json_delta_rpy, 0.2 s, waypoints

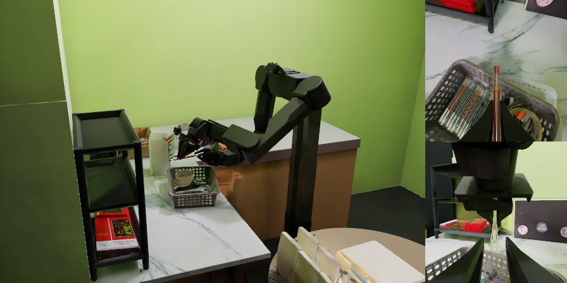R 476 17 177, 91 25 34, 26 -97 2, 27. L 571 43 193, 63 16 -76, 26 -97 1, 8. Camera 1010 1610 856, -33 -88 -34, -94 35 0

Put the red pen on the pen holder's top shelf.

{"right": {"position": {"x": 5.2, "y": 2.3, "z": -2.0}, "rotation": {"roll": 0.3, "pitch": 0.4, "yaw": -0.4}, "grip": 0.26}, "left": {"position": {"x": -0.1, "y": -0.1, "z": -0.1}, "rotation": {"roll": 0.0, "pitch": -0.3, "yaw": 0.3}, "grip": 0.00}}
